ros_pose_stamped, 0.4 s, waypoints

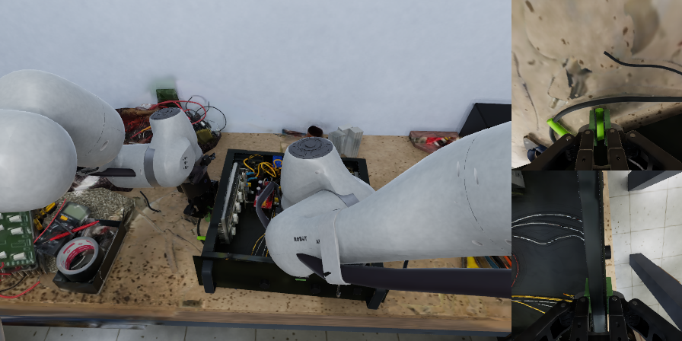R 351 -60 115, -9 -4 -100, -99 8 8, 18. L 560 181 17, -8 -18 -98, 90 -44 0, 11. Camera -25 8 833, 68 5 -73, 5 -100 -2
right_pose: {position: {x: 0.3511, y: -0.0600, z: 0.1146}, orientation: {x: 0.678, y: -0.733, z: -0.015, w: 0.044}}
right_gripper: {position: 0.0183}
left_pose: {position: {x: 0.5599, y: 0.1808, z: 0.0171}, orientation: {x: 0.843, y: 0.529, z: -0.084, w: 0.054}}
left_gripper: {position: 0.0113}

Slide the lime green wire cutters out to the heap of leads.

right_pose: {position: {x: 0.3611, y: -0.0550, z: 0.1424}, orientation: {x: 0.677, y: -0.735, z: -0.021, w: 0.031}}
right_gripper: {position: 0.0000}
left_pose: {position: {x: 0.5572, y: 0.1921, z: 0.0248}, orientation: {x: 0.843, y: 0.528, z: -0.086, w: 0.052}}
left_gripper: {position: 0.0000}
